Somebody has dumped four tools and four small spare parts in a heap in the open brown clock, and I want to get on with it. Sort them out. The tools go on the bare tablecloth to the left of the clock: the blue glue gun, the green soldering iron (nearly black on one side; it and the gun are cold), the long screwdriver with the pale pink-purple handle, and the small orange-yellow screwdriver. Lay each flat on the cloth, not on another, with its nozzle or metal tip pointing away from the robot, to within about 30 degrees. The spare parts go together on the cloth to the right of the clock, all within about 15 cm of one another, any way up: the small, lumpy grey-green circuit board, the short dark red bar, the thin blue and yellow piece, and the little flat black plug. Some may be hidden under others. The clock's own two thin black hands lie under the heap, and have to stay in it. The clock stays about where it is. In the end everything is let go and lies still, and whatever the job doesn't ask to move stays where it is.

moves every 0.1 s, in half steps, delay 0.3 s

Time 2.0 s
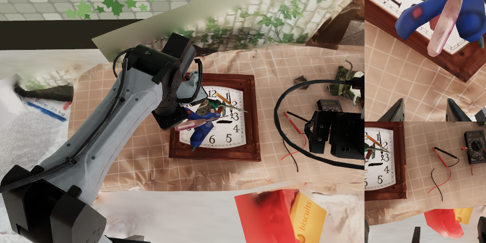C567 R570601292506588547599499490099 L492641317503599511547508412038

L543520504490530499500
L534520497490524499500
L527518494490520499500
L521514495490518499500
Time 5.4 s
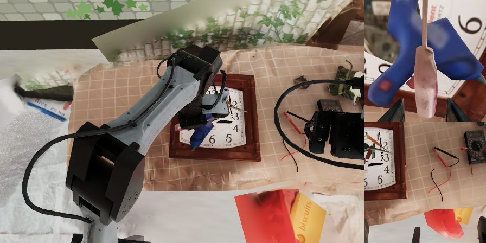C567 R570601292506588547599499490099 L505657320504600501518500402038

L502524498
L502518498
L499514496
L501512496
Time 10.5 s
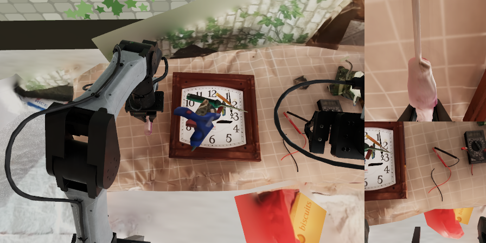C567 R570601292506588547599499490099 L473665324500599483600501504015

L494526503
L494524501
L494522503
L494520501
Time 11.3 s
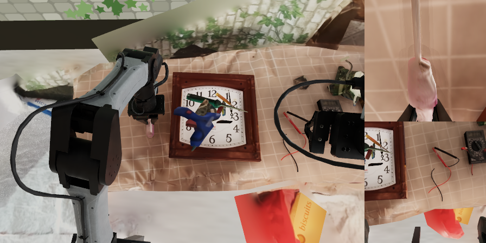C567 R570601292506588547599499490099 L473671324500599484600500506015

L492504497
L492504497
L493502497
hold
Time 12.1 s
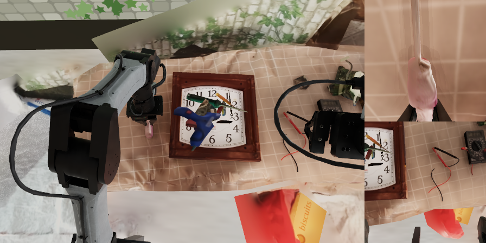C567 R570601292506588547599499490099 L472672324501599484600500507015

L500498502500500500522
L500498502500500500522
L500498502500500500518
hold
hold
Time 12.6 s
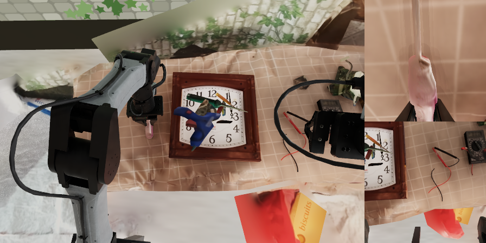C567 R570601292506588547599499490099 L472672324501599484600500507036

hold
L500480500
L500460500
L504438499504492499500
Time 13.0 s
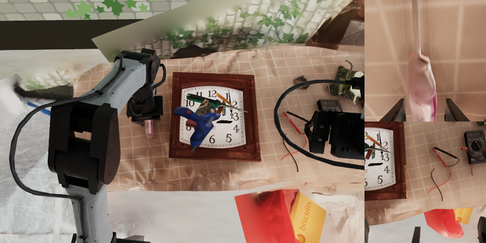C567 R570601292506588547599499490099 L472672324501599484600500507036

L506422499506482499500
L517414493510470499500
L527406494516460498500
L543414492518454497500
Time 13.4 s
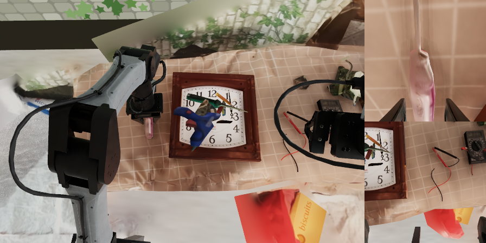C567 R570601292506588547599499490099 L472668325502599484599500510036

L557426492518450495500
L570444492515448494500
L574458491515446492500
L574468495517444492500
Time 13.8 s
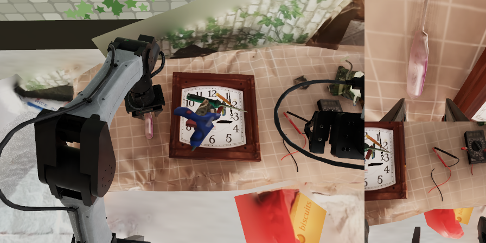C567 R570601292506588547599499490099 L476657324505600492595498530036

L574474497517444490500
L553480501513458492500
L549482503513462490500
L545484504513464490500
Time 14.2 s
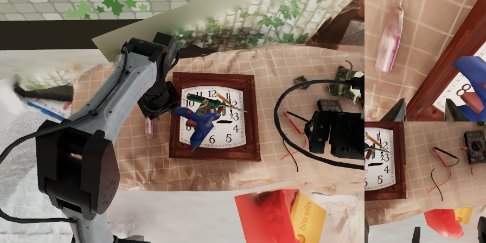C567 R570601292506588547599499490099 L488653322508600499585494552036

L546484499513466490500
L538482501513474492500
L535484501513478494500
L527486504511482494500
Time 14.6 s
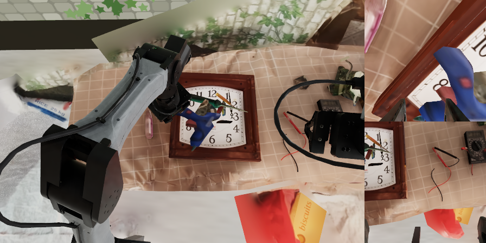C567 R570601292506588547599499490099 L495653322511599503574489566036

L525488503511484494500
L525488503511486494500
L522488501510488497500
L525486503512488496500
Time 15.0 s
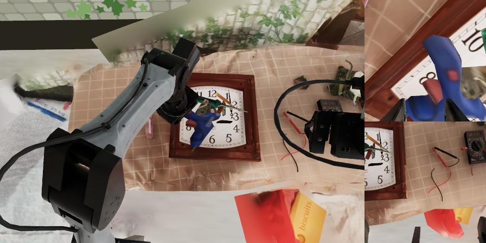C567 R570601292506588547599499490099 L499653321514599507566486574036

L523486503512488496500
L516486502510492497500
L508486503510494499500
L505484503510498499500
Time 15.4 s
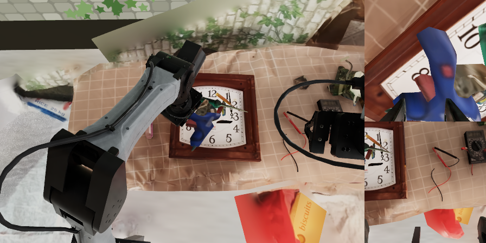C567 R570601292506588547599499490099 L503654321515599508562484577036

L502484502508500501500
L502484502508500501500
L502484502508500501500
L502486502508502501500
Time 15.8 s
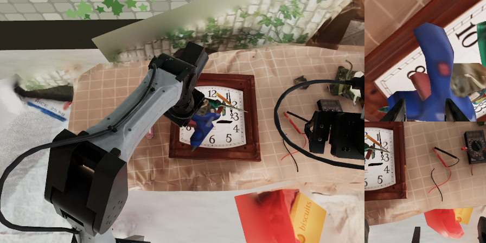C567 R570601292506588547599499490099 L503654321515598509560484578036

L502490500
hold
hold
L498504500
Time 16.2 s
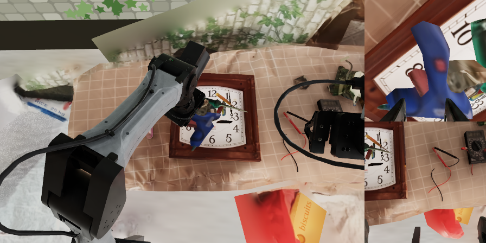C567 R570601292506588547599499490099 L503652321515598512560481578036

hold
hold
L500508500498500500540
L502512502498500500540
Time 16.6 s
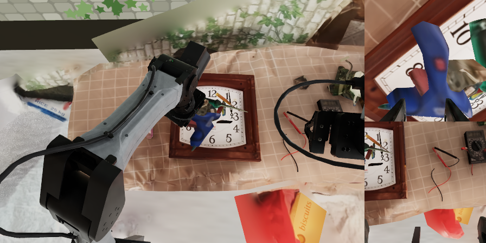C567 R570601292506588547599499490099 L503652321515598513560481577036

L505524503498500500536
L505536505498500500516
L507546505498500500509
L509550507
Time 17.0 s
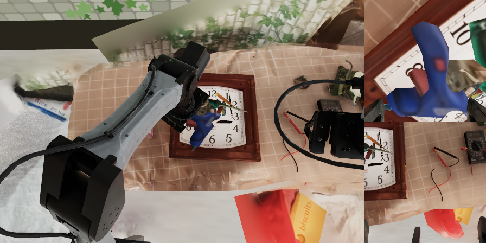C567 R570601292506588547599499490099 L503652322515598513560481577086

L509542507
L509544507
L507542505
L507544503
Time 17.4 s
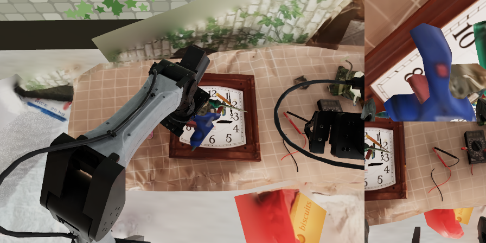C567 R570601292506588547599499490099 L504656322515598514560480577091

L505538503
L505538503
L505538503
L504542501
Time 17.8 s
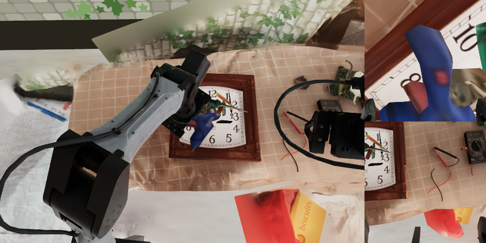C567 R570601292506588547599499490099 L505659322516598514561479577091

L504544499494498503500
L504538499494498503500
L504530499
L502524502
